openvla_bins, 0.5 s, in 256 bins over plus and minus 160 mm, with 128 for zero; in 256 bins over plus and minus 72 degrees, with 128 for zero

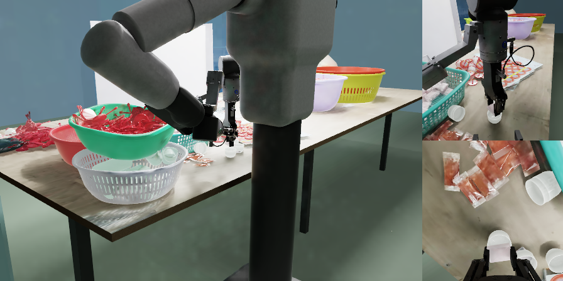R 65 2 1272, 2 97 25, -19 -24 95, 29. L 35 -22 1137, 22 10 97, 97 5 -22, 57. Camera 384, 0 -97 -26

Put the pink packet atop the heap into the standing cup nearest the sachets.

128 135 130 128 128 128 81 128 128 128 128 128 128 209
